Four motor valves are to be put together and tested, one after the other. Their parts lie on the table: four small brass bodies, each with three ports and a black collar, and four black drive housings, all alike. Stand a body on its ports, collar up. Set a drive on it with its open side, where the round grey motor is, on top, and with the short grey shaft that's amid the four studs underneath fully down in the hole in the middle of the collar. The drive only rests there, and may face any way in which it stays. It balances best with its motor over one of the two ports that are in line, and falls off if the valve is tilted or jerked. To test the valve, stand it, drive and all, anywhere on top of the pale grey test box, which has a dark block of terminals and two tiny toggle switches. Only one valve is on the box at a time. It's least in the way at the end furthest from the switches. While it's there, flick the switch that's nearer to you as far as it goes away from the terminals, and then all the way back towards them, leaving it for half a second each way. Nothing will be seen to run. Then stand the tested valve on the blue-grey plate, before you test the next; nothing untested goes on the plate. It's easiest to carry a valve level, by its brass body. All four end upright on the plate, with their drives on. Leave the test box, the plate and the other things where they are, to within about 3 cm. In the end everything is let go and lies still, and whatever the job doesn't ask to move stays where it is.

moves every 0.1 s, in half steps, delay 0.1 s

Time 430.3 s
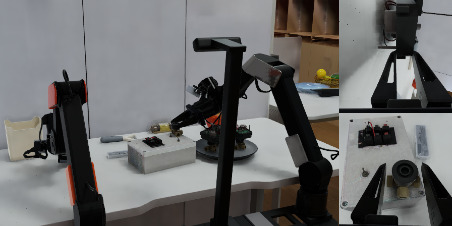C515 R499604591412533467464498593044 L414624592506538592502407538020

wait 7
R523492509
R543484518
R548460523501512496500
R540438523506522493500
R528438512508516493500
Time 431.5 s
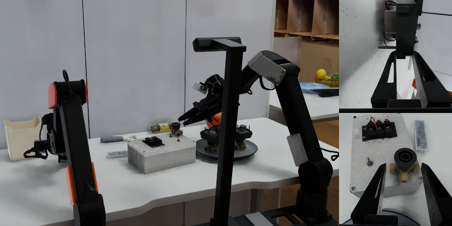C515 R506601593411536470468499595044 L414624592506538592502407538020

R522436505507520495500
R521436507506528493500
R518442500507522495500
R519436498507524497500
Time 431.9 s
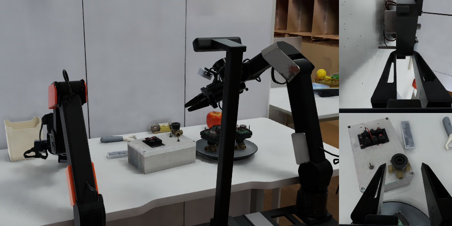C515 R510589594410541486483496598044 L414624592506538592502407538020

R519434496505530497500
R516446493506520499500
R515452489504522499500 L502480500
R516464493499532496500 L504460501
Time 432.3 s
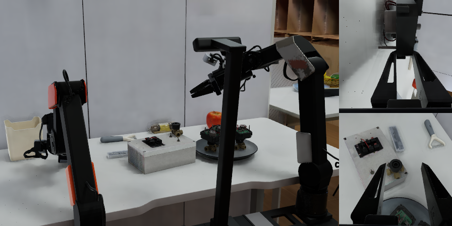C515 R514578594410543503500493600044 L414624592506538592502407538020

R516468485501534496500 L525456497498500502490
R516470481502534498500 L541454499497500505490
R516484481498536498500 L539478500
R516488483498536498500 L524502501503502505490
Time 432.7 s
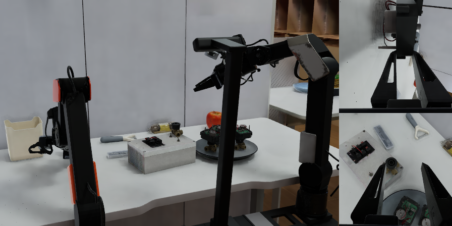C515 R517573592415546526526494596044 L419622591506543590502410543020

R516492483500534500500 L506520499
R516494483500534502500 L500526498
R518498481500534502500 L498514500
R520498482502534502500 L496506501
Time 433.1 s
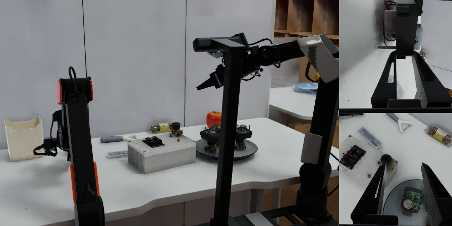C515 R521571590425547547551495586044 L422624591506542590504409542020

R525498481503534505500 L496504499500498500509
R525498479505532507500 L496506499
R525496479504530509500 L496504499500498500517
R522498482504526509500 L496504499500498500517
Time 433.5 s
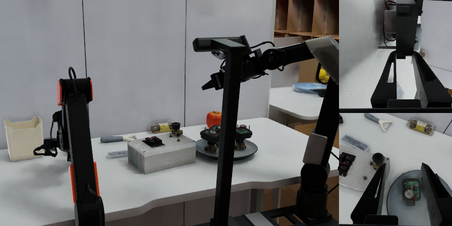C515 R525571588437544564570496572044 L422624591505541591504409541020

R517498485505520507500 L498502498500500500510
R515500489503514505500
R512498490503510505500
R512496492505512505500
